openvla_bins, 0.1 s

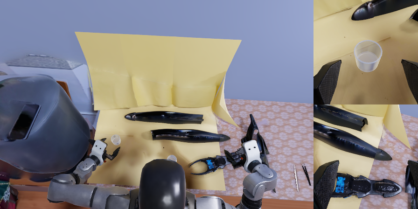R 307 170 888, -28 -41 87, 94 -28 17, 82. L -201 176 1020, 46 -46 76, 86 46 -24, 74. Camera 1053, 1 -44 -90

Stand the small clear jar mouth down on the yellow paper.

128 128 128 128 128 128 255 131 127 139 128 129 128 232
